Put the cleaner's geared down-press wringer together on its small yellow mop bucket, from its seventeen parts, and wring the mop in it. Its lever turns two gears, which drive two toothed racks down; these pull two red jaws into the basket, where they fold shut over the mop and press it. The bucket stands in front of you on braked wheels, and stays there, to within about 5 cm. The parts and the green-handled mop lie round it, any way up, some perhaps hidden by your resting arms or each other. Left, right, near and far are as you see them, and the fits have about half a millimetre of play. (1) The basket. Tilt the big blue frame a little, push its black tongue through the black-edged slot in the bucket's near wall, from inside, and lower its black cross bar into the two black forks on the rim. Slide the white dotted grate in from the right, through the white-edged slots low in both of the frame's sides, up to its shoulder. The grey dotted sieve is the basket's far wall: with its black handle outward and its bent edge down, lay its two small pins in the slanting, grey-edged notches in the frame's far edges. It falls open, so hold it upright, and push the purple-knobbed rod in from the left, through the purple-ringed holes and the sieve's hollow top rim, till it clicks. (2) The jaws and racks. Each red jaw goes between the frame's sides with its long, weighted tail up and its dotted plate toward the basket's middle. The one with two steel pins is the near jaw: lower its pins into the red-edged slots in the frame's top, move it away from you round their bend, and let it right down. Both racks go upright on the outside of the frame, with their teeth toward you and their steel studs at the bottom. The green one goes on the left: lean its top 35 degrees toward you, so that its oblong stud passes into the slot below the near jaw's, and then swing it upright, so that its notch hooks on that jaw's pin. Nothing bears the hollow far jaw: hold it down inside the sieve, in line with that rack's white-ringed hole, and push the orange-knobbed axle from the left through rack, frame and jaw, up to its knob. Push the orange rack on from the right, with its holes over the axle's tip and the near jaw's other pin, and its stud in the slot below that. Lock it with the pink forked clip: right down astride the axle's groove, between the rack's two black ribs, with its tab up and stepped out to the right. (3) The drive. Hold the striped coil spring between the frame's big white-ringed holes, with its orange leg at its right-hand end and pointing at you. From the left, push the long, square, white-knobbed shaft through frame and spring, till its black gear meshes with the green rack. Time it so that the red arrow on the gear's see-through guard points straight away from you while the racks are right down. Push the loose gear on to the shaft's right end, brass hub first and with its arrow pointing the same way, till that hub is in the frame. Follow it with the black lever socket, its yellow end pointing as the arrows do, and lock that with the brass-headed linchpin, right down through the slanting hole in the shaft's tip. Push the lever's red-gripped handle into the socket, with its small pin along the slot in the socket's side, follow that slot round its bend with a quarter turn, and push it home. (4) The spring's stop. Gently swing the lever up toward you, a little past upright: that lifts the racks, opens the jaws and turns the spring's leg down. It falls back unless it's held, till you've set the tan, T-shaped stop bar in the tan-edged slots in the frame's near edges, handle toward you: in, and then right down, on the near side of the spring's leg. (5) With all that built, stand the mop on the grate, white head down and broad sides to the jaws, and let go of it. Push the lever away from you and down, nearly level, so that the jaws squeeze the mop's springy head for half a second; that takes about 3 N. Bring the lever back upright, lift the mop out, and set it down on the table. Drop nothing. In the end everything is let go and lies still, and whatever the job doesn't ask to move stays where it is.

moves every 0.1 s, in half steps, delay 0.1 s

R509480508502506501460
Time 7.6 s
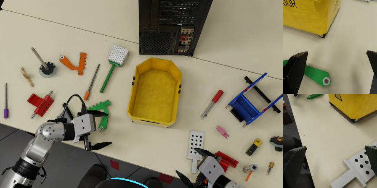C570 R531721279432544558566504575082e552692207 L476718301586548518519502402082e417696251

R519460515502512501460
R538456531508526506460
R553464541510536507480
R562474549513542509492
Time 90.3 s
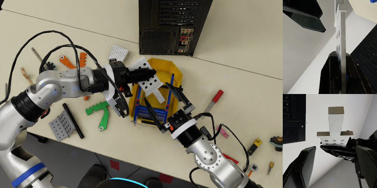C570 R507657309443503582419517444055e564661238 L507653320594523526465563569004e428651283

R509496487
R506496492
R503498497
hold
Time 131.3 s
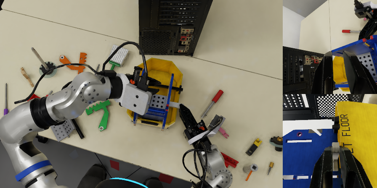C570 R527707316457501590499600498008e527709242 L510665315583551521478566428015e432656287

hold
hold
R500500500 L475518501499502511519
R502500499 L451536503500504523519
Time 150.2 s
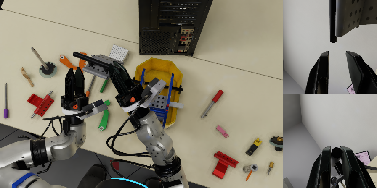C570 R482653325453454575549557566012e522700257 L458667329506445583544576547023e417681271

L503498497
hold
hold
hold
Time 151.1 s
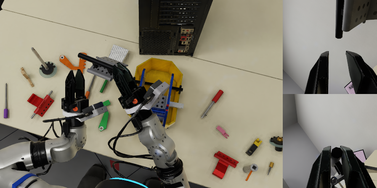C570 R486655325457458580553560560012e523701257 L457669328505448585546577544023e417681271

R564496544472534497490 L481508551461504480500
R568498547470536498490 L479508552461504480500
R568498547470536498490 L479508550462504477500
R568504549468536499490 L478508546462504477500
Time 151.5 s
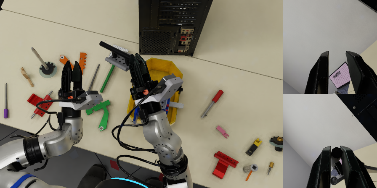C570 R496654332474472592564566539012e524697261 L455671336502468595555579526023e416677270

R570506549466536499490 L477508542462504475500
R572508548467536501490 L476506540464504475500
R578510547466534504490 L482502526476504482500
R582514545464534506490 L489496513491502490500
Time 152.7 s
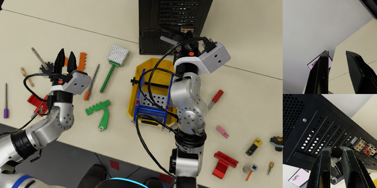C570 R531661348517525595555578470012e527679272 L450673344503491600568573505024e415674270

R552514502486506523490
R544518502487500527490
R542524501486498533490
R537532500487492541490
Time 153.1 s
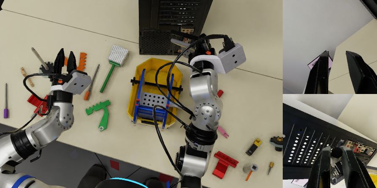C570 R540666348515537592542582460012e531676272 L450672344502491600568573505024e415674270

R521532500491488542490
R496530501497480542490
R480528502501476541490
R465528500507474540490
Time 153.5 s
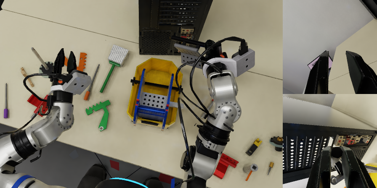C570 R543674348498545589523587456012e535675271 L450672343503491600568573505024e415674270

R456524498510472537490
R448520498514472535490
R440518500514470535490
R458506499511478524490e488504503
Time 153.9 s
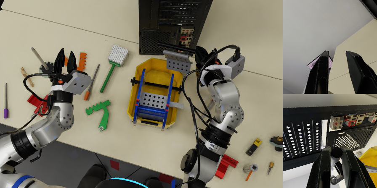C570 R535681348475539588509592462012e535679270 L450672343503491600568573505024e415674270

R465504500510482522490e491500505
R468508499509484518490
R470510498509484518490
R475506499508486512490
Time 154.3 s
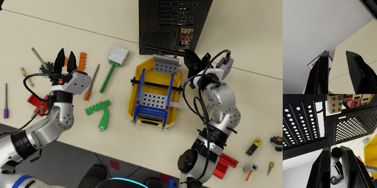C570 R528685348460531586500594467012e534681270 L450672343503491600568573505024e415674270

R484506496507492509490
R495504495505496505490
R496502495505496503490
R495496495507496504490
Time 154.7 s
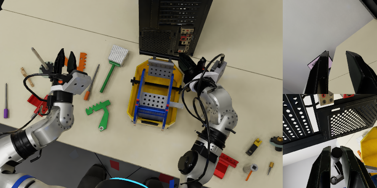C570 R525688347455528585497594467012e534682269 L450672343503491600568573505024e415674270

R495500495505496505490
R496500495505498503490
R495494495507498502490e490504503
R498490499507498502490
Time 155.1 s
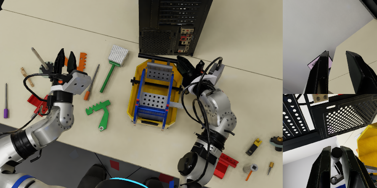C570 R524691346453526584495595468012e534684268 L450672343503491600568573505024e415674270

R504490499
R504486501
R501484502
R501484502
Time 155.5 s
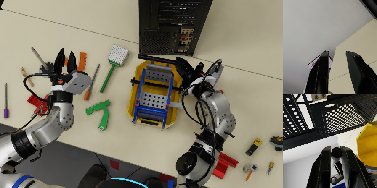C570 R524692345452525584494595469012e533685268 L450672343503491600568573505024e415674270

R501484502
R501488502
R501492502
R501494502
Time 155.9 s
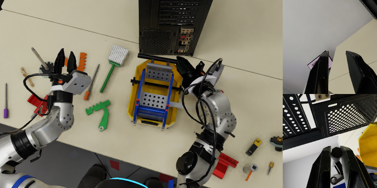C570 R524690345452524584495595470012e533684268 L450672343503491600568573505024e415674270

hold
hold
hold
hold
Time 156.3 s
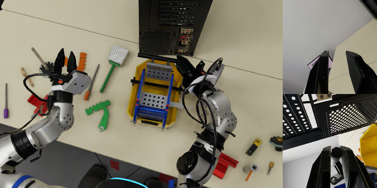C570 R524690346452524584495595470012e533684268 L450672343503491600568573505024e415674270

R499498498
R499494496502500501490
R499494498
hold
R501504496
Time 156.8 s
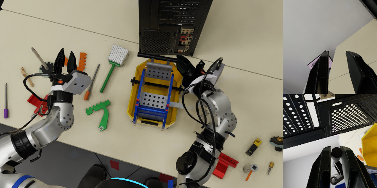C570 R524688345452523585495596472012e532684268 L450672343503491600568573505024e415674270

R500506492497502503490
R499504490
R500502492
R504502491
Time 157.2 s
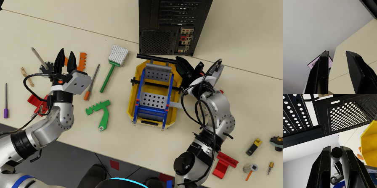C570 R523689344452523585495595471012e531685268 L450672343503491600568573505024e415674270

R499504490497500503490
R498504492
R499504496
R499506498
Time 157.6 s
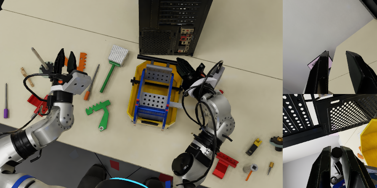C570 R524688343452524585494595470012e530686268 L450672343503491600568573505024e415674270

R499506498
R498506499
R499506498
hold
hold
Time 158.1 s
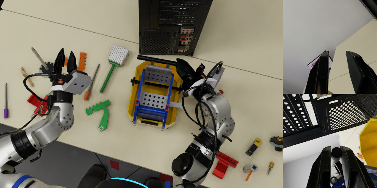C570 R524689343452524584493595470012e530687268 L450672343503491600568573505024e415674270

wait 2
R498502492494500500490
R498506484488500501490
R499506482483500505490
R499508484483500505490
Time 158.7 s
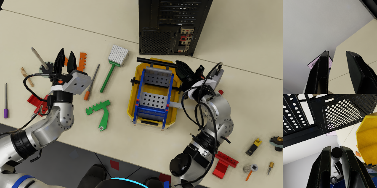C570 R523690341452528583493593465012e529687268 L450672343503491600568573505024e415674270

R500506492487500504490
Re486490508
Re488490508
R502502499498502499490
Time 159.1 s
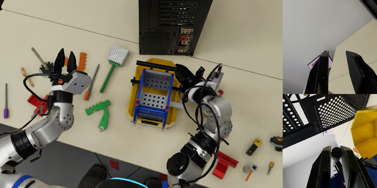C570 R523691339451532581490590458012e527687268 L450672343503491600568573505024e415674270

R498506499495500497490
R497508497493500498490
R497510497493500498490
R497510497494500500490
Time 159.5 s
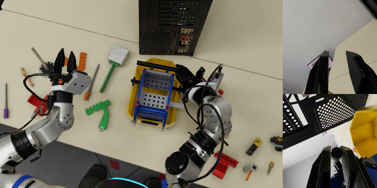C570 R523692339451534580490590457012e525687269 L450672343503491600568573505024e415674270

R497508497494500500490
R497510497492498500490e490490507
R499510496494498502490e490490507
R497510497
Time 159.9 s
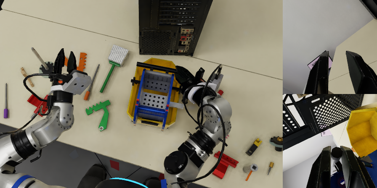C570 R523693339451536579489588454012e525686269 L450672343503491600568573505024e415674270

R497508497
R498506499
R498506499
R496508499
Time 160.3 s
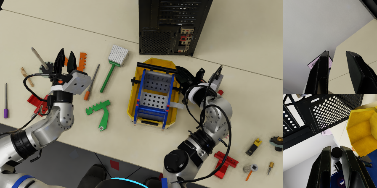C570 R523693338450535579489588454012e524686270 L450672343503491600568573505024e415674270

R496506499
R498504499
hold
hold
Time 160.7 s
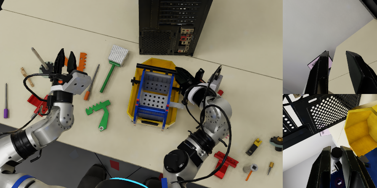C570 R523694338450537579490587452012e524686270 L450672343503491600568573505024e415674270

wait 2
R497502497499500498490
R498508492
R500508492
R500506494
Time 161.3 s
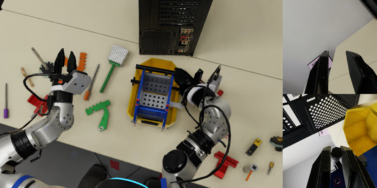C570 R522694338451538578491587452012e523686270 L450672343503491600568573505024e415674270

R501502496
hold
hold
hold
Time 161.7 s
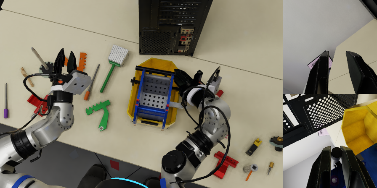C570 R522695337451538578491587452012e523686269 L450672343503491600568573505024e415674270

hold
hold
hold
R501502502
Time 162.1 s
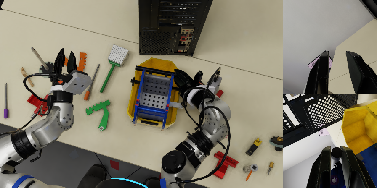C570 R522695337451538578491587452012e523686269 L450672343503491600568573505024e415674270

hold
hold
hold
hold
hold
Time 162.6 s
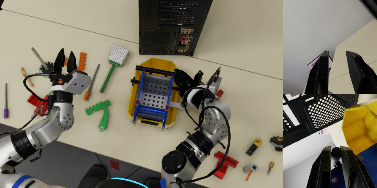C570 R522695337450537579490587452012e523687269 L450672343503491600568573505024e415674270

hold
hold
L478510496487496489510
L456520492476492480510
L447522488467492470505
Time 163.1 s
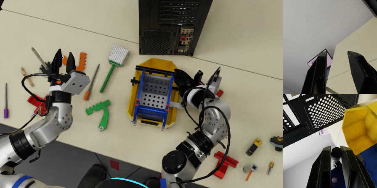C570 R522695337450537578490588453012e523686269 L447674343500495600569572503030e414673268

L449514489470492467500
L449514488471490465500
L444518485472490466500
L442520479472490466500
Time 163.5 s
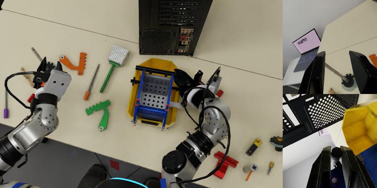C570 R522695337450537578491587452012e523686269 L437681340495518598581558494033e410669261

L442520477476490467500
L462512484485492477500
L462520482484492480500
L457534475479492479500
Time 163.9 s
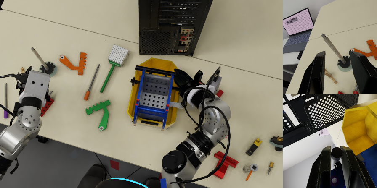C570 R522695337450537578491587452012e523686269 L428686336492532594590544492033e408670254

L452542470478492479500
L454536469482492480500
L453540466482490480500
L448546463481488478500
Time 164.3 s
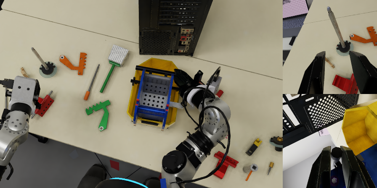C570 R522695337450537578491587452012e523686269 L419693330492545589595532492033e408673248

L448548463484488480500
L447548461484488482500
L445548460485488483500
L463530473490492488500
